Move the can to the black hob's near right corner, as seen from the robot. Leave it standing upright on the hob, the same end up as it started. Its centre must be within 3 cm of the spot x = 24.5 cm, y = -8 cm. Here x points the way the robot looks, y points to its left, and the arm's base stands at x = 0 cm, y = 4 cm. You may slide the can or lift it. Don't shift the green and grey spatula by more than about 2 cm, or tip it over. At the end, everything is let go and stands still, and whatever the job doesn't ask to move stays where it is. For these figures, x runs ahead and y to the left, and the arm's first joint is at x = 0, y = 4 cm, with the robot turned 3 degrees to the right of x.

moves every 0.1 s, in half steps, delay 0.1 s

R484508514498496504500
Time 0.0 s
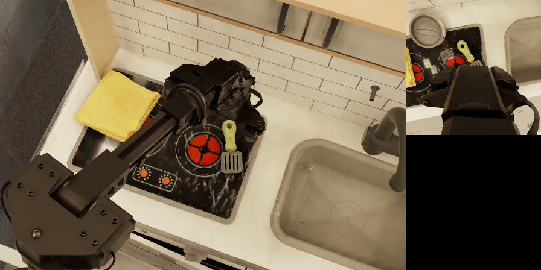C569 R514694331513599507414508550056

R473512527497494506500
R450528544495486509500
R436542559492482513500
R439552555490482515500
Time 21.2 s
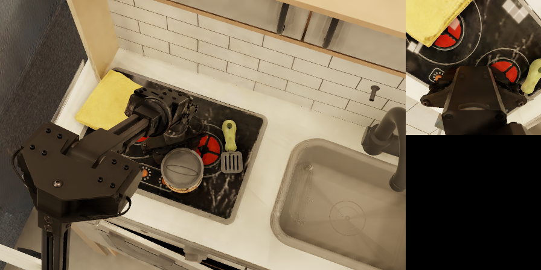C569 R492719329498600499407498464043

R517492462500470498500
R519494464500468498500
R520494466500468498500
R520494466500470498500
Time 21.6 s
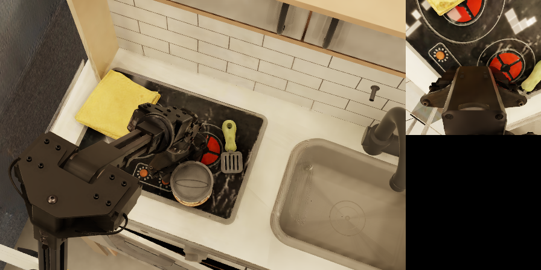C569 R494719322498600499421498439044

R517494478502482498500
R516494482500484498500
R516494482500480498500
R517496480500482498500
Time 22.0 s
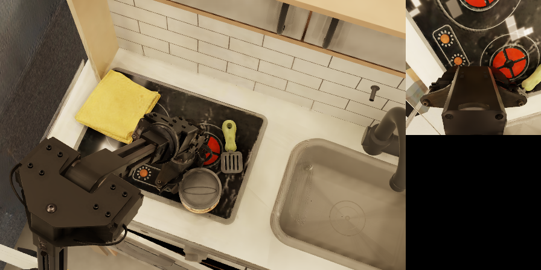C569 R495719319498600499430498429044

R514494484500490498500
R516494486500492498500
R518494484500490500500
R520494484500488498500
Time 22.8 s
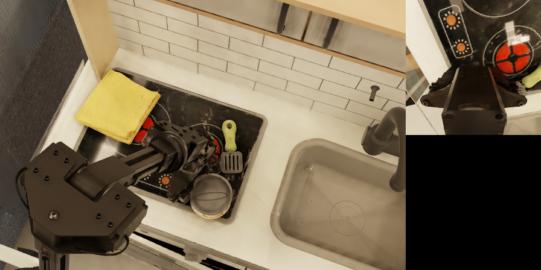C569 R498719316499600499440498420044

R507496493
R507494495
R504496497
R504498499
hold
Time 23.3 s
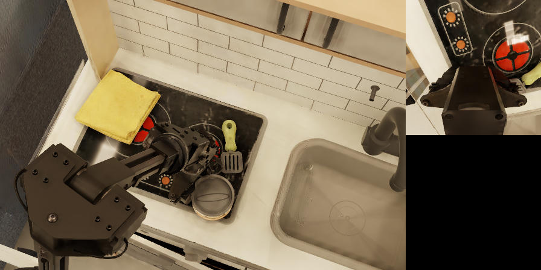C569 R499718316499600499440499420044

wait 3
R491492505
R487486510
R480462516502500500512
R475440519500498500512
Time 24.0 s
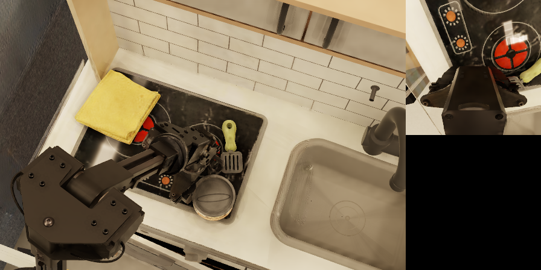C569 R499716316499600499440499420046

R477428521502498498507
R481428522
R489454521
R494482515
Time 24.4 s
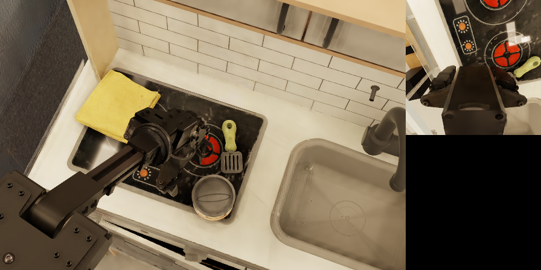C569 R495705317499600498441498419055

R495496507
R497498506
R497498508
R496498503
R498500504
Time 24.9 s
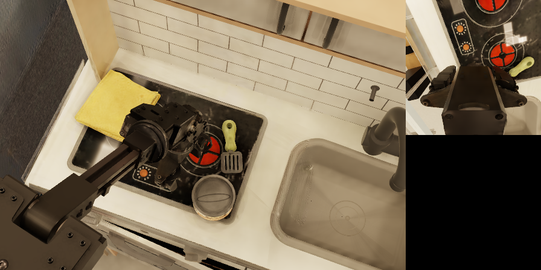C569 R495703318499600499441499419055

hold
hold
hold
hold
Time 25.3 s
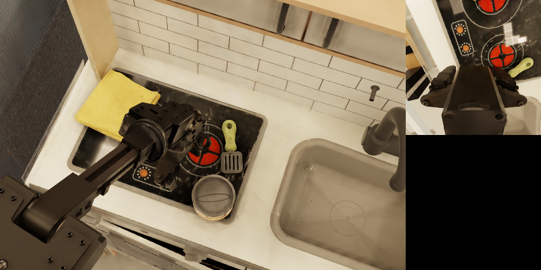C569 R495703318499600499441499419055

hold
hold
hold
hold
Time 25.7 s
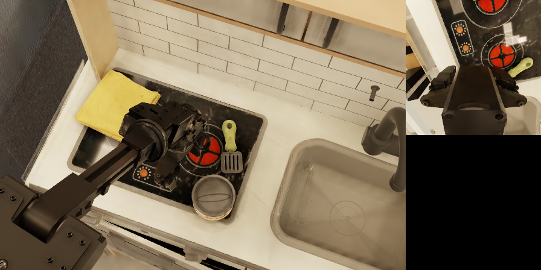C569 R495703318499600500441499419055

hold
hold
hold
hold
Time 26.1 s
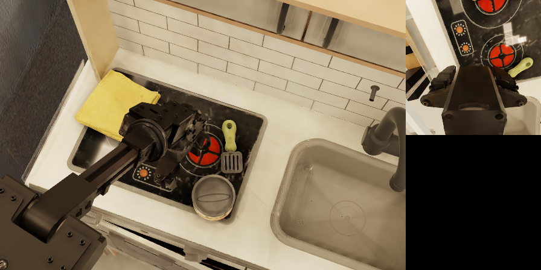C569 R495703318499600500441499419055

done
